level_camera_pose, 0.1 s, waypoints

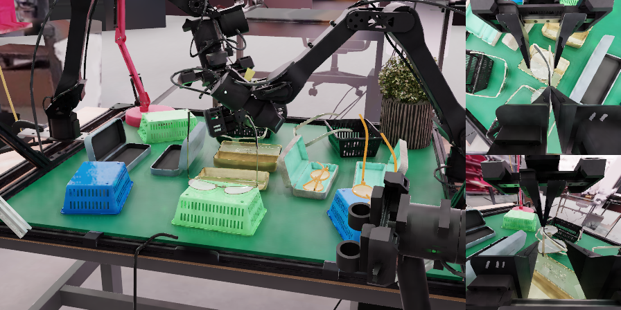R 13 373 1249, -23 28 93, 94 -18 29, 44. L -19 356 1295, 28 88 -37, -94 18 -29, 0. Camera 485, 0 35 94, 100 0 0
R503593562477528593594482529044 L495589574528588463406518471000

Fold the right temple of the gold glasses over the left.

R503593562477528593594481529000 L496591573528589463406518471000
